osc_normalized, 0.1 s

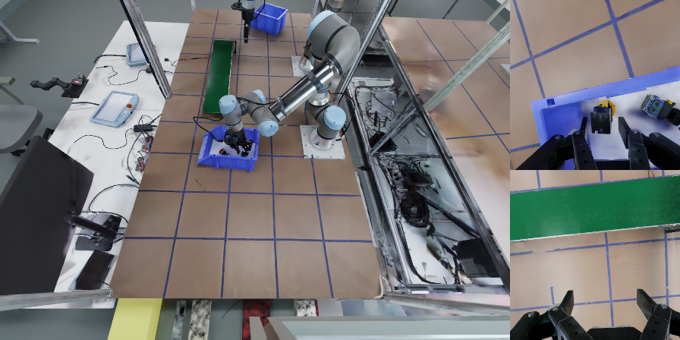R 483 -208 288, 5 -1 -100, -6 -100 0, 87. L 482 536 112, -19 15 -97, 93 -29 -23, 47. Camera 446 1133 1019, -3 -48 -88, -100 -1 4

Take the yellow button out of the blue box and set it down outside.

[0.000, 0.000, 0.000, 0.000, 0.000, 0.000, -1.00, -0.003, 0.004, -0.017, 0.000, 0.000, 0.000, -0.08]
